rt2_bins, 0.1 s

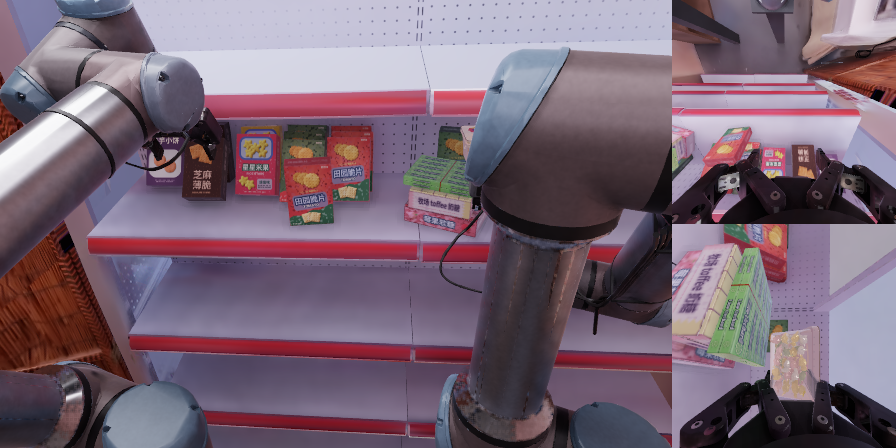R 524 -232 149, 100 0 -7, 7 0 100, 55. L 377 333 206, 48 -1 -88, 2 100 -1, 87. Camera -344 -3 540, 83 10 -54, 9 -99 -4

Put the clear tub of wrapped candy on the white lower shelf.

0 116 134 130 129 129 125 210 128 128 128 128 128 128 0
